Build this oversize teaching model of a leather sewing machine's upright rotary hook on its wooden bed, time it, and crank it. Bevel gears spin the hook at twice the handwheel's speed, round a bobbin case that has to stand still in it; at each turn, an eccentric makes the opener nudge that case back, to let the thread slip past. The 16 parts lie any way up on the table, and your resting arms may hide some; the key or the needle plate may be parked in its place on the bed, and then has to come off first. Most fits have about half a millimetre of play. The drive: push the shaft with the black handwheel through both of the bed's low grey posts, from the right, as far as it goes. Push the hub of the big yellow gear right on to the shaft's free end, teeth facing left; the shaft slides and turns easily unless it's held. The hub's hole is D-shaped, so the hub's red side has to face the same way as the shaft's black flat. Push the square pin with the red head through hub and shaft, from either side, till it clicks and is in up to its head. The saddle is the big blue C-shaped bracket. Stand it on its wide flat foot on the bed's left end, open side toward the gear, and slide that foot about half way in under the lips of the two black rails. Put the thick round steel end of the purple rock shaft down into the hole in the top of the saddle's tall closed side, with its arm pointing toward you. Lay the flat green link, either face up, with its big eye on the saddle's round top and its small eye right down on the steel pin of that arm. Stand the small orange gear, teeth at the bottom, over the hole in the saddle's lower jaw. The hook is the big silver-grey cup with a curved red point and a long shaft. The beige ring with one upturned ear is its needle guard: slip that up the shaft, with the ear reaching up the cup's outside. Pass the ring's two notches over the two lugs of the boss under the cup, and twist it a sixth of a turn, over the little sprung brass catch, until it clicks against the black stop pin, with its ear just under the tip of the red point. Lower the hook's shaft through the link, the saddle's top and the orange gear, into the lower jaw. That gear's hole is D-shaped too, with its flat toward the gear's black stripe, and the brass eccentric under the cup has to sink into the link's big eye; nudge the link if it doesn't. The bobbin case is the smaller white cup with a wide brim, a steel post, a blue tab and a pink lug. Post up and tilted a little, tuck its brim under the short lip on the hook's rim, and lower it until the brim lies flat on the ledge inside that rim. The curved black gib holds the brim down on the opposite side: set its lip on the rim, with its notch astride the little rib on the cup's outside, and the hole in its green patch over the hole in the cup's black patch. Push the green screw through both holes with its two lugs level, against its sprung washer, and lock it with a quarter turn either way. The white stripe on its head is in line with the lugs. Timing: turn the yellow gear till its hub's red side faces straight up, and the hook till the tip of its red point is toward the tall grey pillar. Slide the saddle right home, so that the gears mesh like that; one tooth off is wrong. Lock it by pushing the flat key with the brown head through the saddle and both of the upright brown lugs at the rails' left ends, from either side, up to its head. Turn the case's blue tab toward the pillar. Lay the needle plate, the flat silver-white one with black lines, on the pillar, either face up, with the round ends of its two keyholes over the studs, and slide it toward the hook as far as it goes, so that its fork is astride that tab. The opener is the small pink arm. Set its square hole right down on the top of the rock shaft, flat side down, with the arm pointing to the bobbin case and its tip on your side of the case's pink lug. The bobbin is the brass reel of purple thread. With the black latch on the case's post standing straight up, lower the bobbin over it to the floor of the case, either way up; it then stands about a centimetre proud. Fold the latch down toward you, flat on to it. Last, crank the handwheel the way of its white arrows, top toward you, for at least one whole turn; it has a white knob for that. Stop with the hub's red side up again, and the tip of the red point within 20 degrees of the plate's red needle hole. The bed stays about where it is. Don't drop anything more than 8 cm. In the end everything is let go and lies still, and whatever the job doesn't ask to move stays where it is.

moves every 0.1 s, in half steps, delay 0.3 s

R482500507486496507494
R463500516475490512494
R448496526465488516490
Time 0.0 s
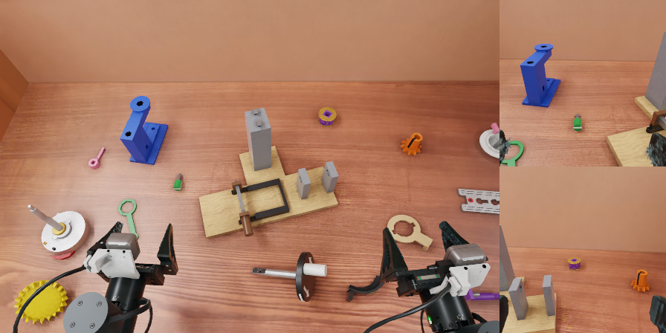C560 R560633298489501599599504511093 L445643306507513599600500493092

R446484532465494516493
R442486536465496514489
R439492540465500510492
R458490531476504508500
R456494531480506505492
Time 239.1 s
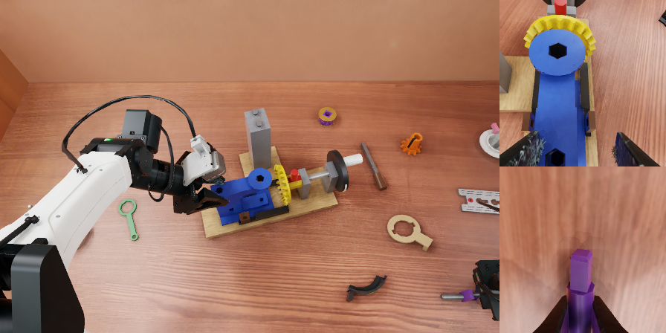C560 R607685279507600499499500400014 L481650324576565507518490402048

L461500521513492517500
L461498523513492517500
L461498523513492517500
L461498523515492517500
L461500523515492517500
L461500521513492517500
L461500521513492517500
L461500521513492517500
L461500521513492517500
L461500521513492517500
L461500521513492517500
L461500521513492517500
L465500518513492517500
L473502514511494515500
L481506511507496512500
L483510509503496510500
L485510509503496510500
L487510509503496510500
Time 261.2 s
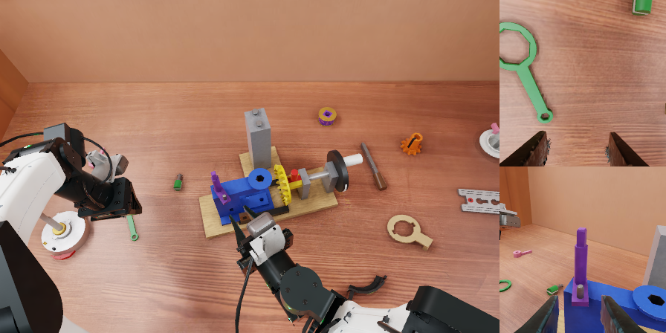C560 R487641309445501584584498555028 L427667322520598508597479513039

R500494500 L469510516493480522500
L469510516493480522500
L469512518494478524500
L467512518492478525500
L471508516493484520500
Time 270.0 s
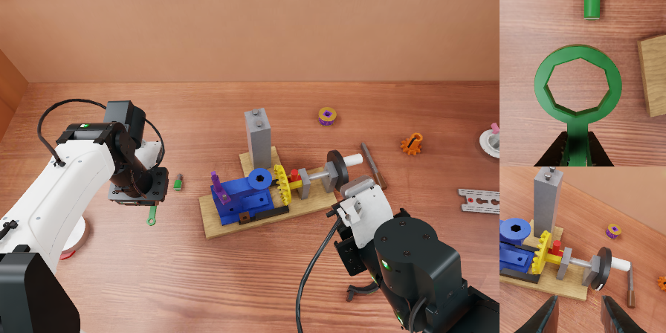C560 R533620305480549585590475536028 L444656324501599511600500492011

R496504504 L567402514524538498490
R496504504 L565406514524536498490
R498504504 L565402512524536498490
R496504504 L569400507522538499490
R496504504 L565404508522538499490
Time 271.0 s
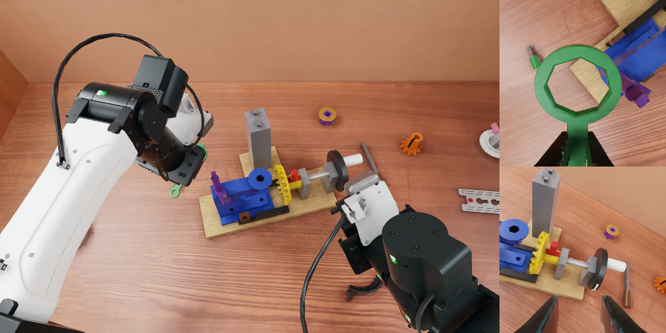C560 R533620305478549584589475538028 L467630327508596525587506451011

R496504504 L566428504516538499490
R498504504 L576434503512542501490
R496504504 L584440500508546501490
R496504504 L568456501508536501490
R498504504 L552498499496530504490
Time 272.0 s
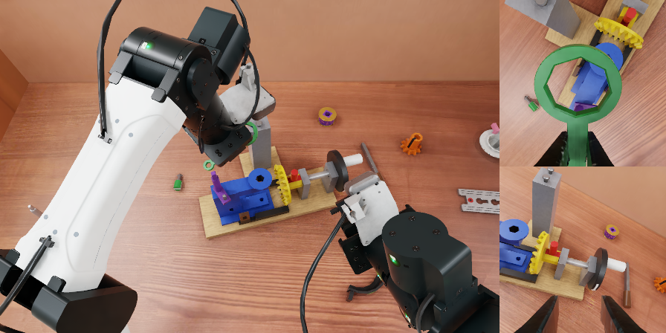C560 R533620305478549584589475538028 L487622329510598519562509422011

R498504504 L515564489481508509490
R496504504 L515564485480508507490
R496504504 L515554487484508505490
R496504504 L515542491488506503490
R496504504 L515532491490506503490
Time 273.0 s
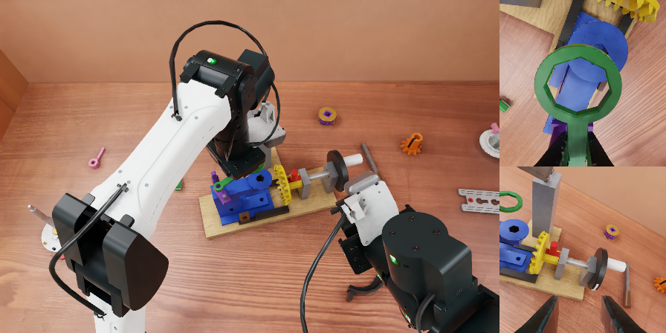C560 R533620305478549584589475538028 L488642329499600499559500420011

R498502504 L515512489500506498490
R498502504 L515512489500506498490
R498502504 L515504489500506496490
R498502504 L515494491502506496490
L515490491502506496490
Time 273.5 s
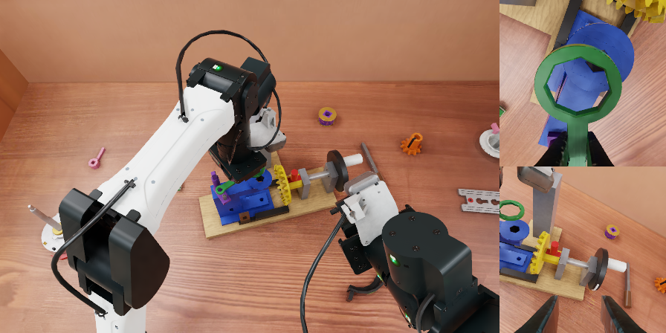C560 R533620305478549584589475538028 L488647329499600498559499419011

L515488491502506496490
L515488491502506496490
L515488491502506496490
L515488491502506496490
L515488491502506496490
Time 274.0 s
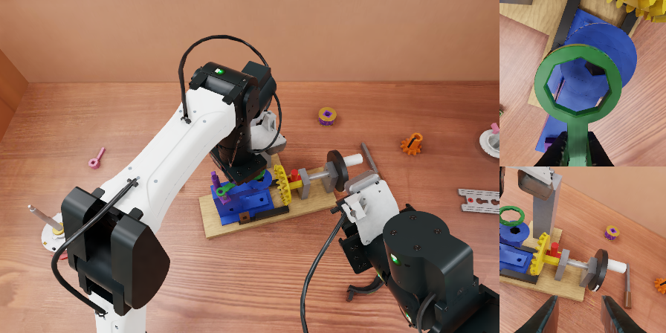C560 R533620305478549584589475538028 L488648329499600498559499419011

L513488491502504496490
L508488493
L504488496
L504490496
L504488498
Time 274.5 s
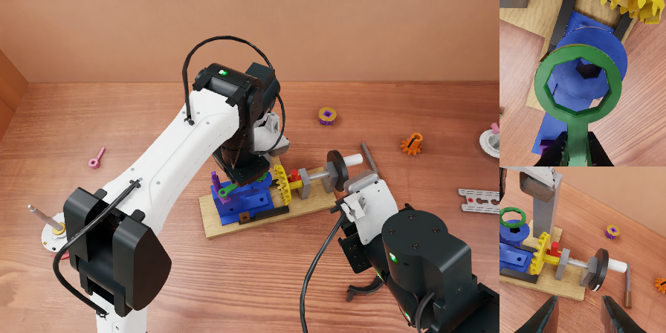C560 R533620305478550584589475538028 L489648328499600498558499418011

L504488498
L504488498
L504488498
L504488498
L504488498
L504488498
L504488498
L504488498
L502490498
L502492500
L502494500
L502494500
L502494500
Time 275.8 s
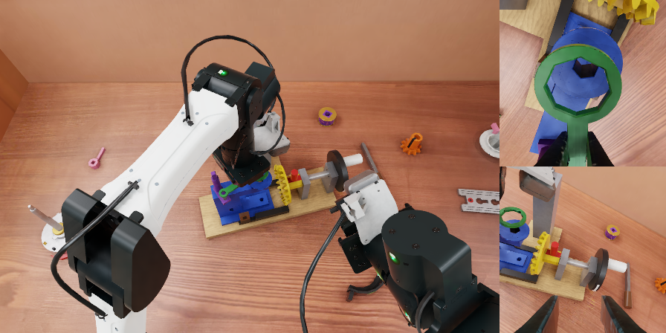C560 R533620305478550584589475538028 L490647328500600498558498418011

L500500500
L500506498500504498490
L500508498
L500506498
L500504500
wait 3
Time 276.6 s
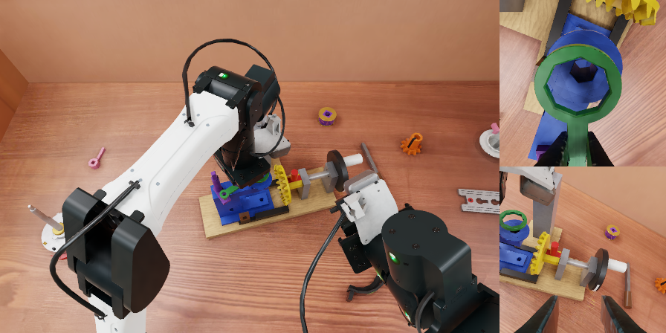C560 R533620305478550584589475538028 L490649328500600498556498417011

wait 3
L498500500
L498504500
L498506500
L498508500
L498510500
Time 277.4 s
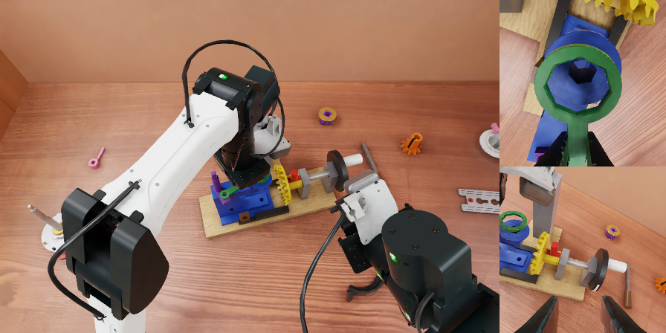C560 R533620305478550584589475538028 L490649328501600498556498417011

L498512500
L498508498
L498508498
L498506498
L498506500
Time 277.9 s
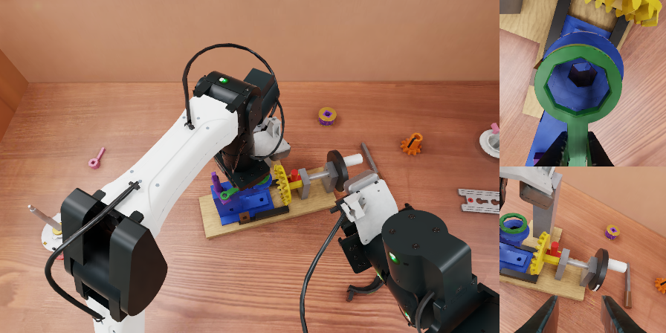C560 R533620305478550584589475538028 L490650328501600499556498417011

L498506500
L498506500
L500506500
L498506500
L500506500
L500506500
L500506500
L498506500
L498506500
L500506500
L500506498
L500506498
L498506500
L498504500
L500504500
L500504500
L500504500
L500504500
L500504500
L500504500
L500504500
L500508500
L500512500
L500516498
L500518498498498502490
L498514498
L498510498
L498508498
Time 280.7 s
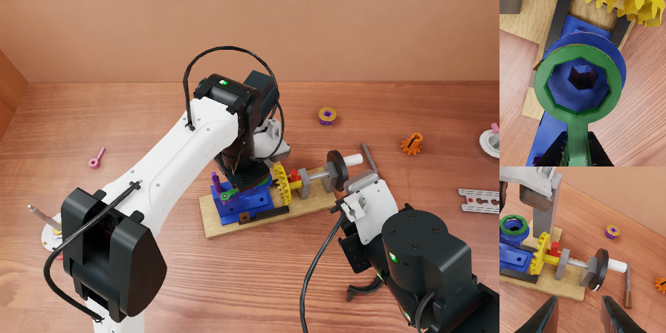C560 R533620305478550584589475538028 L490652328501600499556498417011

L498508498
L500508498
L498508498
L498508498
L500508498
L500508498
L498508498
L498508498
L500508498
L500506498
L498506498
L498506498
L500506498
L500508498
L498508498
L498506498
L498508498
L498506498
L500506498
L500506498
L498506498
L500506498
L498508500
L498508500498496502490
L498508500
L498508500
L498508500
L498508500
L498508500
L498508500
L498506500
L498506500
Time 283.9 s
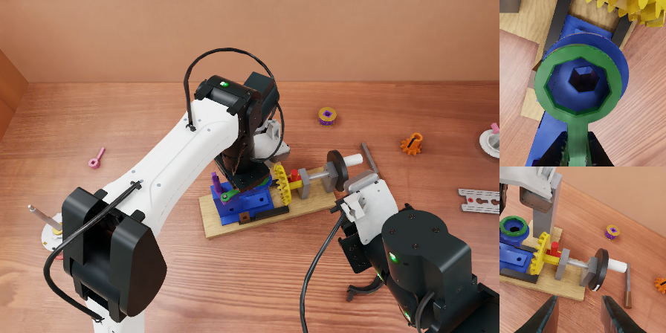C560 R533620305478550584589475538028 L490652328501600499557499418011

L500506500
L500506500
L500506500
L500506500
L500506500
L500506500
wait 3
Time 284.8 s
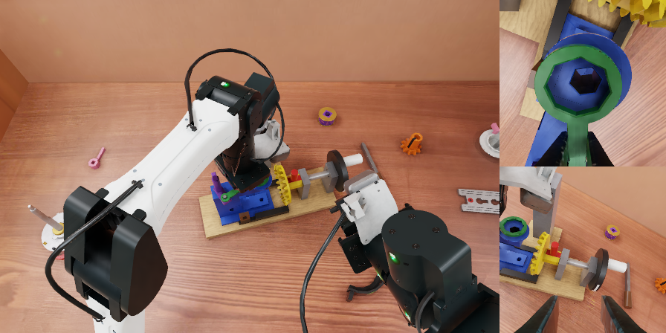C560 R533620305478550584589475538028 L490653328500600498557498418011

L500502498
L500500496
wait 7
L500500498500502500516
L500500498500502500516
L500498498502502500513
L502494502
L502492504
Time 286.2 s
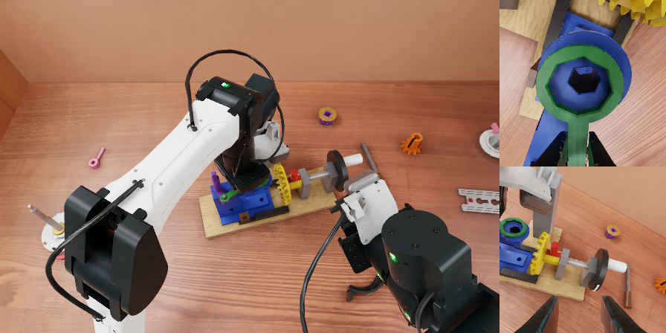C560 R533620305478550584589475538028 L489653327499600497557498418025

L504490506
L504490506
L504488506
L504488506
L504488506
L504488506
L504488506
L504488506
L504488506
L502488504
L502488504
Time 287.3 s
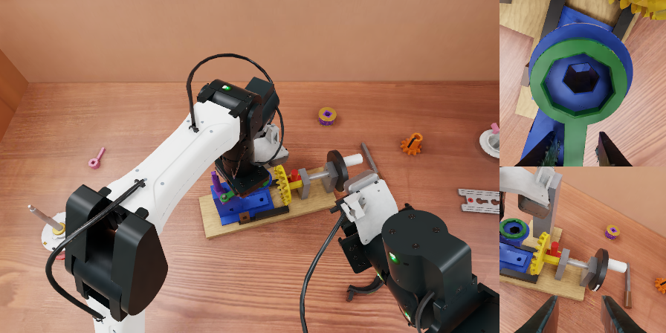C560 R533620305478550584589475538028 L489654327499600497557498418025

L502488506
L502488506
L502488506
L502488506
L500488506
L500488506
L500488506
L502488506
L502488506
L502488506
L502488506
L502488506
L500488506
L500488506
L500490504
L500492504
L500492504
L500492504
L500494502
L500494502
R519512519494506500500 L500488504
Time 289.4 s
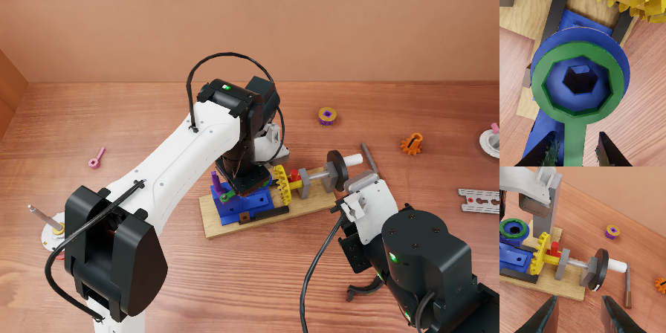C560 R533620305478550584589475538028 L489654327500600497557498418025

R539526540488512499500 L498482504500498500500
R545534549484514497500 L496480504
R542532551482512499505 L496472502
R540526551484512501505 L494466500
R540524551486512501500 L496464504
R542524551484512501500 L496464504500498500500
R544526553484512503500 L496466504
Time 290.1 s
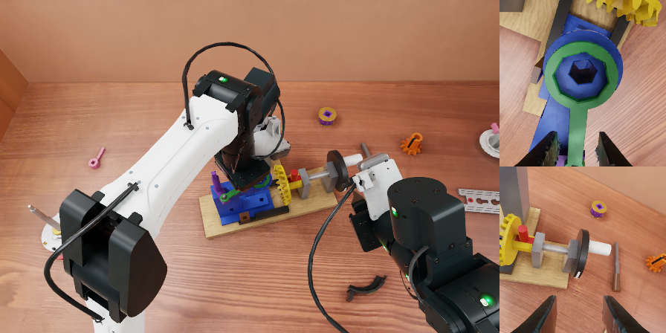C560 R543629315490561578593477529033 L490647327501600499557499418025

R542526553484512503500 L494468502
R542530551482512503506 L492466505504496498500
R544530553482514503506 L488470505508496493500
R543532549482514503500 L484468501508494493500
R545534549482516505500 L473452492513490489500
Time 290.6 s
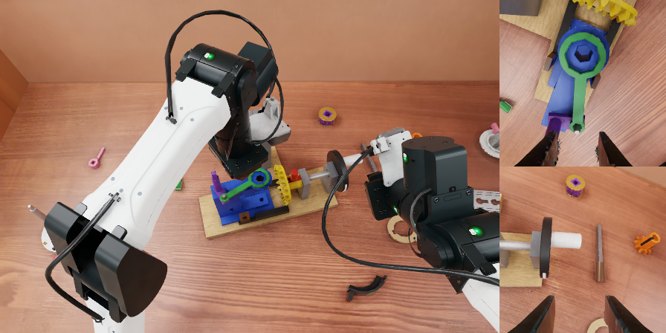C560 R554635326499571571596481520036 L490634328503600504557501418025

R547534551480518505500 L461444491515486485500
R547534551480518507500 L453450487513484483500
R547534551481520509505 L443494480497478488500
R548536553483522509505 L438538474482474493500
R545534551483522509500 L438562474472474496500
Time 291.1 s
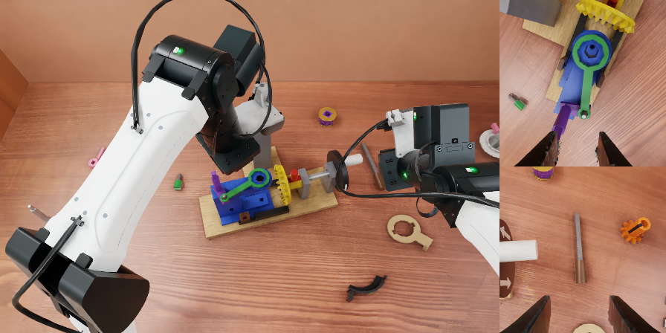C560 R565643337506580559598484511038 L486623327511598517560507420025

R545538551483522511500 L459552485476480496500
R547538551483524511500 L481532489486488495500
R547536551483524511500 L495518492492494497500
R547538551483524511505 L495516492492496497500
R545538551483524513505 L496516494492496497500
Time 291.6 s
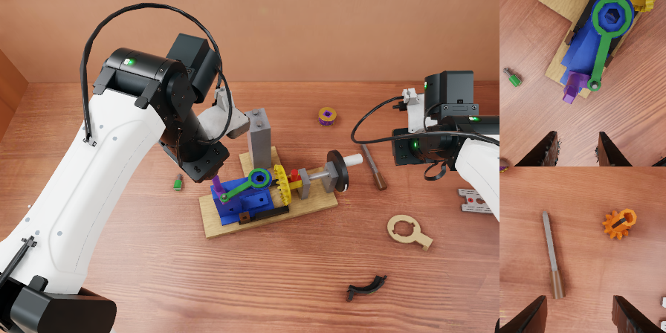C560 R576650349510588547599489499043 L476627324511599511569500428025

R543538549485524513500 L495516492492496499500
R528530534489518509500 L494516494492496499500
R522526527493516509500 L494516494492496499500
R518520523493514509500 L494516494492496499500
R520522525493514509500 L494516494492496499500
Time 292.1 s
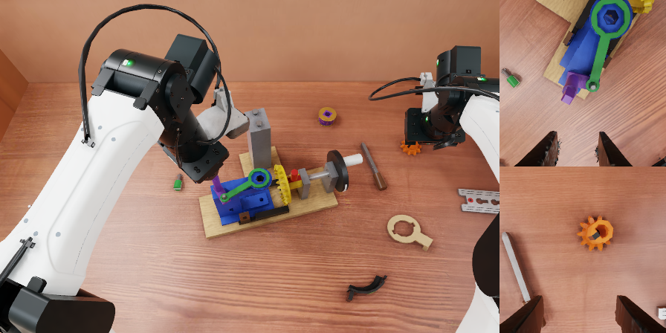C560 R586658359510593534599494485047 L477627323512599511569500428025

R519526519490514507500 L494516494492496499500
R515526515492512507500 L494514494494496498500
R511522511494510506500 L496510496494496498500
R509518509494508504500 L500506498
R509518509492508505500
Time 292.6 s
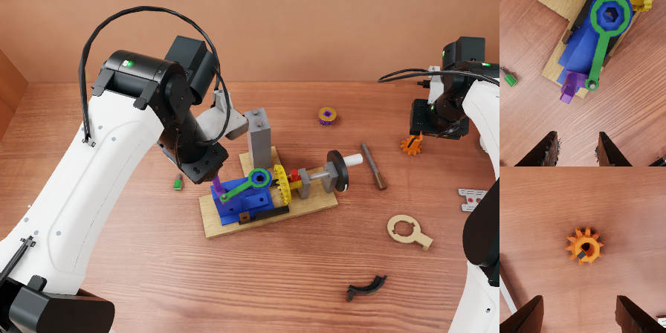C560 R590660363510595530598497479047 L476628323512599509570498428025

R509522511492508505500
R509522507494508504500
R506520502494506504500
R502516498496504504500
R500514500
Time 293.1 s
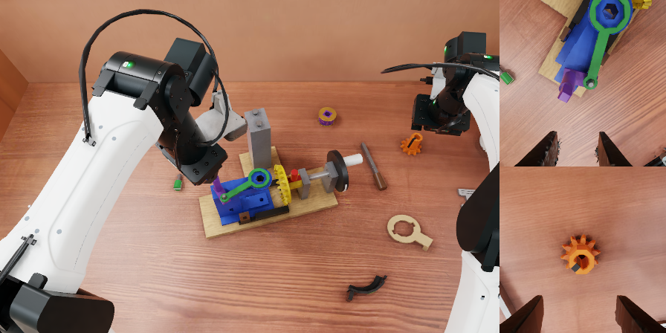C560 R592661366509596527597497476047 L476628323513599509570497429025

R498514498
R498514498
R498514498
R498514498
R498514498
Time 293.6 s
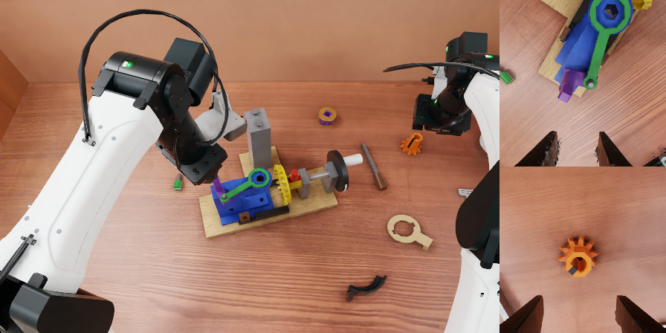C560 R592661366509596527597498475047 L476628323513599509571497429025

R500514498
R500514498
R500512498
R500510498
R500508498
R500508498
R500510498
R500508498
R500508498
R500510498
R500508498
R500508498
R500508498
R500508498
R500508498
R500508498
R500508498
R500506498
R500506498
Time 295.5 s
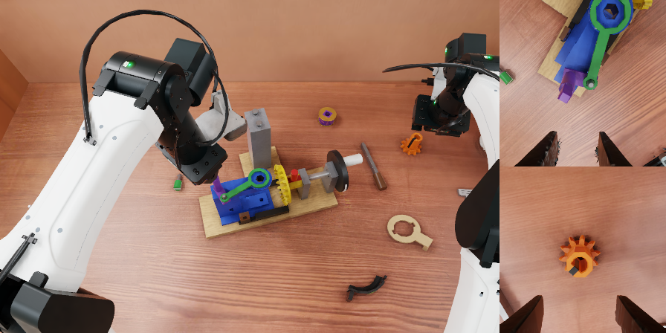C560 R592662366508596526597499475047 L476629323513599508571497429025

R500530504
R501550508498498504500
R500566506496496504500
R498560494492496505500
R497552492492496503500
R496542496494496502500
R498540496
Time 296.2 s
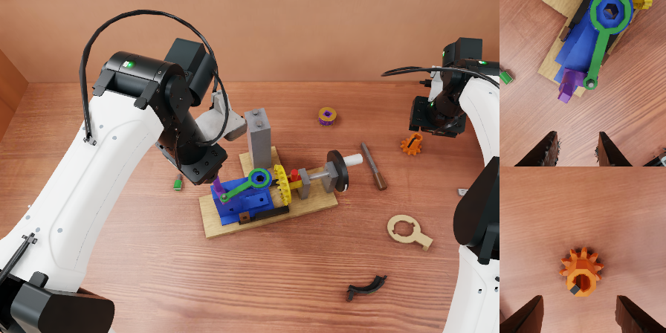C560 R593669368507596527597500474047 L476629323513599508571497429025

R498540494494496502500
R498538494494496500500
R498534494
R500534494
R500534494
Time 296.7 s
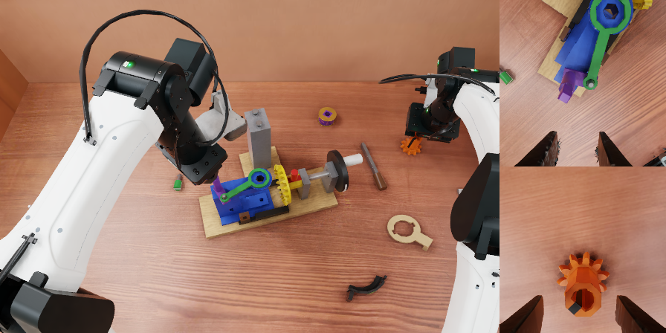C560 R592673369506596527597501474047 L476629323513599508571497429025

R500532494
R497528490
R497524490
R497518490
R497516490
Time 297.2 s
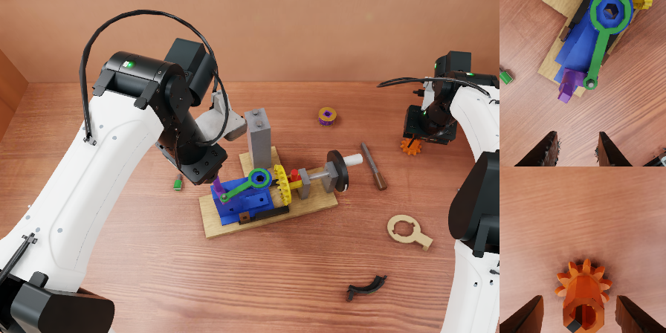C560 R593677370506596526597501474047 L476629323513599508571497429025

R497516490
R497516490
R497516490
R497516490
R497516490
R497516490
R497514492
R499512492
R497512492
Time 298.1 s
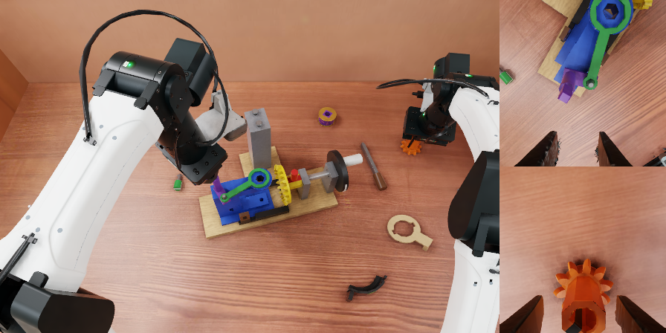C560 R593677370506596526597501475047 L476629323513599508571497429025

R500510494
R500508496
R500506496
R500506496
R500506496
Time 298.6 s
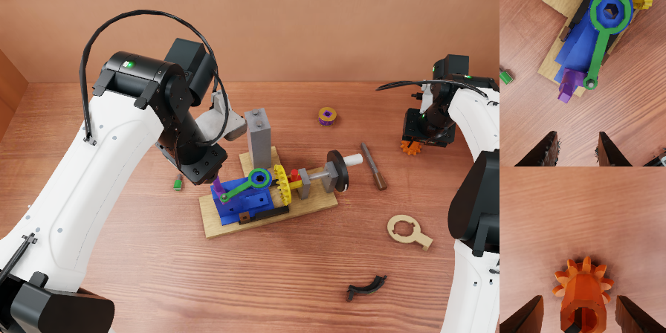C560 R592678369505597525597501475047 L476629323513599508571497429025

R500506496
R500508496
R500508496
R500506498
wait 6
R500500500500500500460
R500500500500500500460
R500500500500500500475
R500500500500500500477
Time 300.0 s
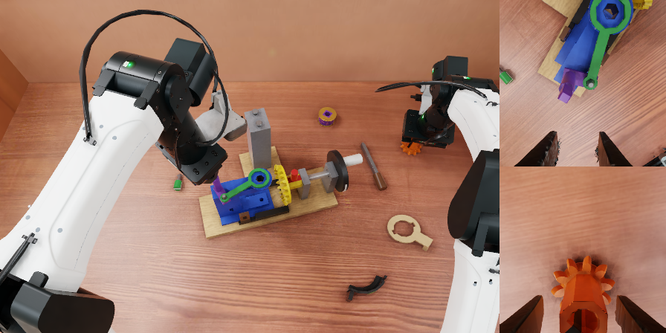C560 R592679369505597525597501476025 L476629323513599508571497429025

R500500500500500500477
R500500500500500500477
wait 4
R500474498500496500490
R500446496500490500490
R500440494502474498490
R502438504508462497490
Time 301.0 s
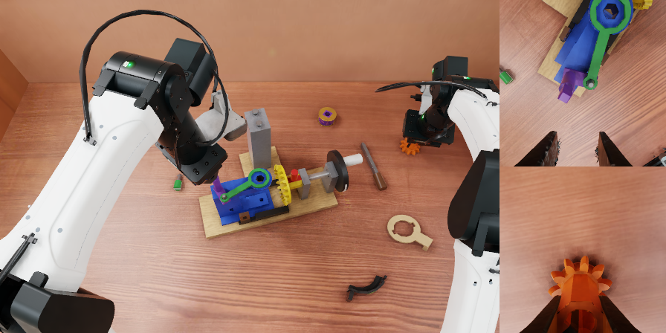C560 R592679369505597525597501476024 L476629323513599508571497429025

R502442504508454497490
R502440502510448497490
R501442508514446497490
R498450506514444497490
R496458504514458497490
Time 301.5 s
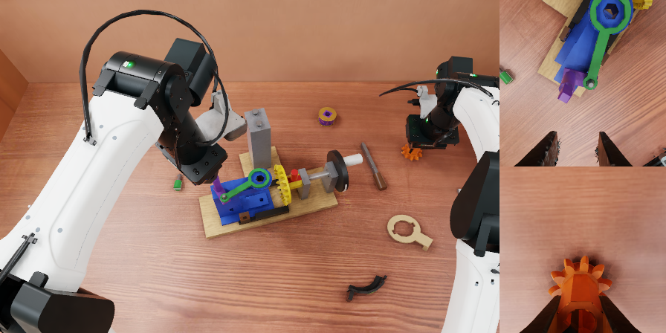C560 R592678365500598519600500497024 L476629323513599508571497429025

R496464504512472497490
R496466504512484499490
R496470506510490499490
R496474504508494499490
R496480504508496501490
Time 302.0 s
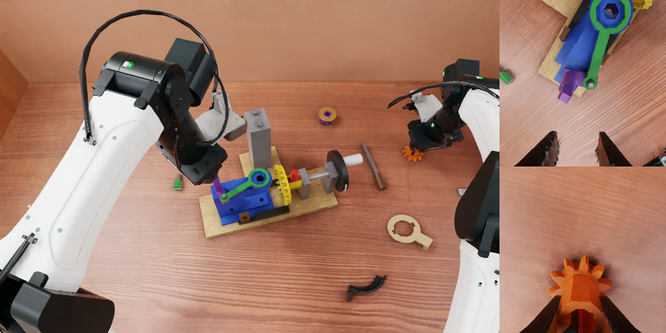C560 R593679364497598520598499520024 L476629323513599508571497429025

R496482502506498502490
R496482500
R494480500
R496480500
R496480500
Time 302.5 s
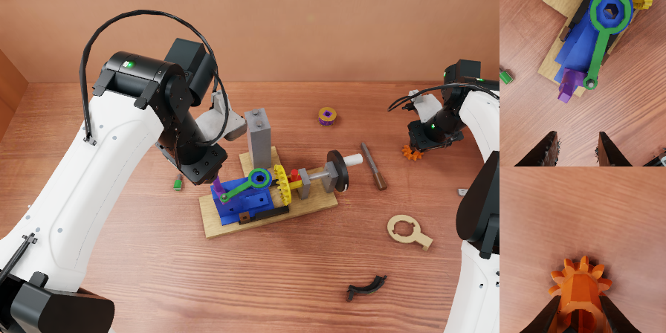C560 R593679365496597522597499522024 L476629323513599508571497429025

R496480500
R496480500
R496480500
R496482500
R496482500
R496482500
R498482500
R498482502
R498482502
R498482502
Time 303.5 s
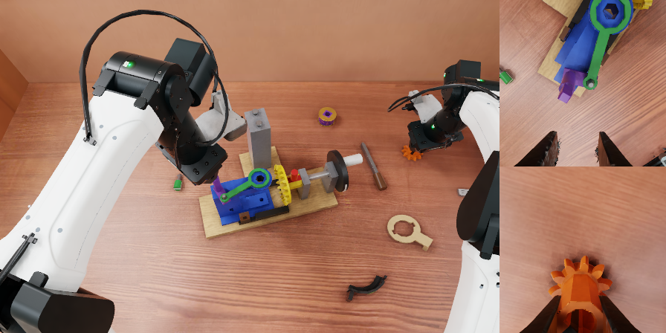C560 R592679365496597522597499522024 L476629323513599508571497429025

R498482502
R498482502
R498482502
R498482502
R498482504
R500484504
R500484504
R500484504
R500482504
R500482504
R500484504
R500488504
R500494504
R500496506
R500502506
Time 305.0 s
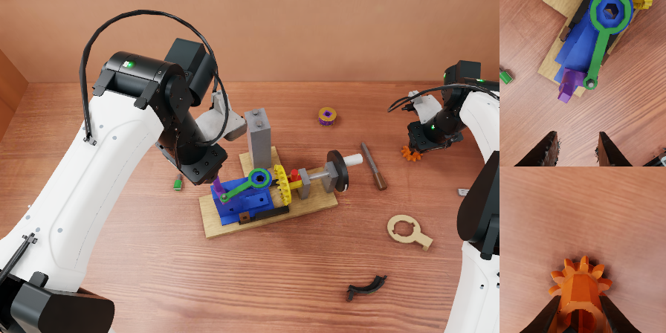C560 R592679364495597522597500522024 L476629323513599508571497429025

R500508506
R500510504
R500510502
R500510500
R500510502
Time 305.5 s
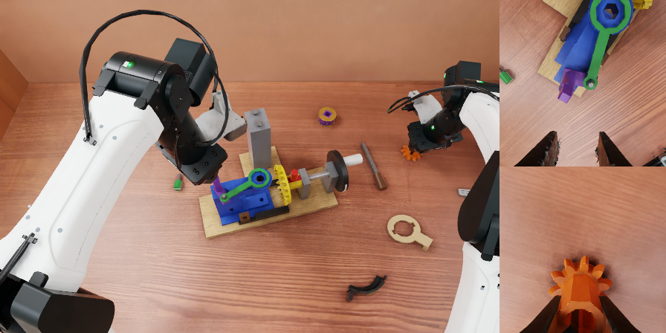C560 R592679365495597524597499522024 L476629323513599508571497429025

R500510502
R500508502
R500510502
R500510502
R500508502
R500510502
R500510502
R500508502
R500510502
R500508502
R500510502
R500508502
R500510502
R500508502
R500510502
R500508502
R500510502
R500510502
R500508502
R500510502
R500510502
R500508502
R500514502
R500518502
R500518502
R500516500
R500516498
R500516498
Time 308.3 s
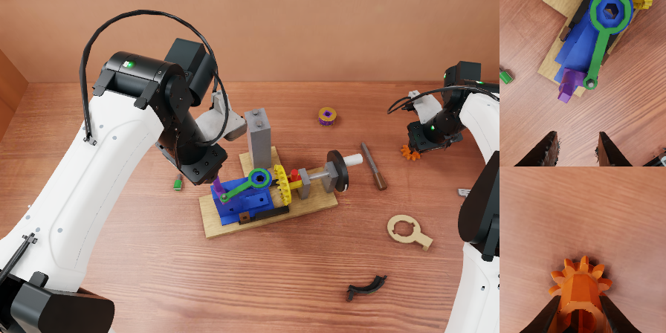C560 R592679365495597525597499522024 L476629323513599508571497429025

R500516500
R500516500
R500516500
R500516500
R500516500
R500516500
R500516498
R500516498
R500516498
R500516498
R500516498
R500516498
R500516498
R500516498
R500516498
R500516498
R502516496
R502516496
R500514496
R500514496
R502514496
R500500500500500500490
R498486506504500502490
R498486506
R498486504
R498486504
R498488504
R500492502
R500498500500500500490
R500502498
R500502498498500500520
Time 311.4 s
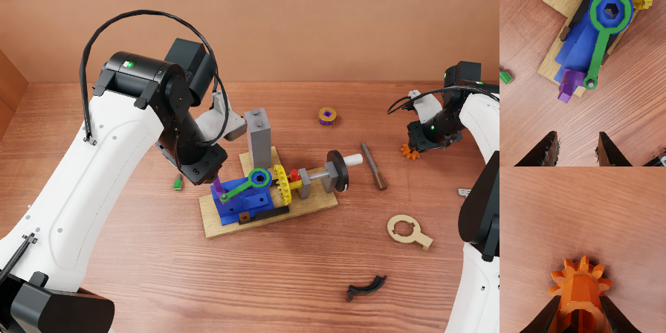C560 R592679366495596526597499523024 L476629323513599508571497429025

R500502496498500500520
R500500498500500500516
hold
hold
R502494502
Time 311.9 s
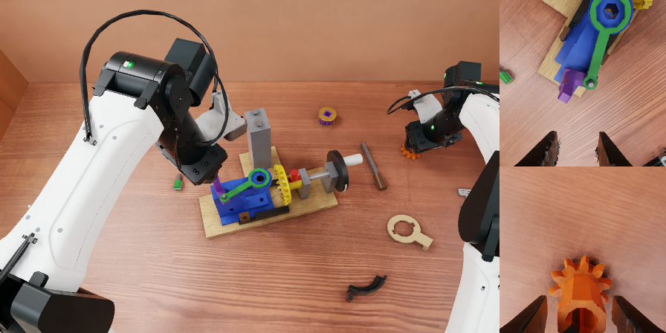C560 R592679365495597526597499523043 L476629323513599508571497429025

R502494502
R500494502
R500494502
R502494502
R502494502
R500494502
R502494502
R502494502
R500494502
R500494502
R500494502
R502494502
R502494502
R500494502
R502494502
R502494502
R502494502
R500494502
R500494502
R502494502
R502494502
R500494502
R502494502
R502494502
R500494502
R502468494502502498500
R503444486504502496500
R497440482515508489500
R493432482527514480500
R493434488536522476500
R489446487536524476500
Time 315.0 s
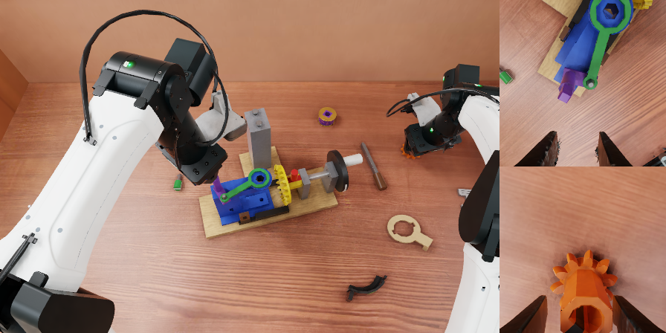C560 R592680363496597525597498522043 L476629323513599508571497429025

R489464483533528480500
R493476478531530482500
R497476480535532484500
R497472482537532486500
R497470482539532489500
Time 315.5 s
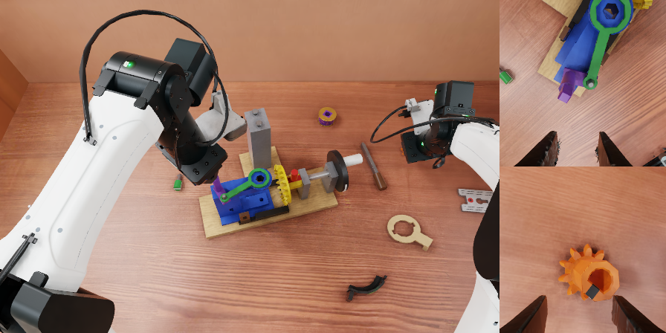C560 R589676361513586549598480509043 L476629323513599508571497429025

R499470484540534491500
R499472484540534495500
R499472484540532497500
R499474484542532499505
R499474484542532501505
